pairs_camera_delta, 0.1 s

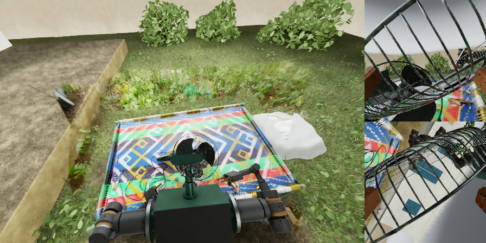R 302 458 1071, -96 23 -16, 10 -22 -97, 72. L -149 523 1061, 74 -67 1, 57 62 -53, 72. Camera 1442, -3 -68 -73

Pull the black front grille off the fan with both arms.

R: position x=-1 y=-4 z=+5 rotation rx=-4.6 ry=-1.0 rz=+0.4 grip=-1 | L: position x=+1 y=+2 z=+9 rotation rx=+8.8 ry=-1.6 rz=+1.7
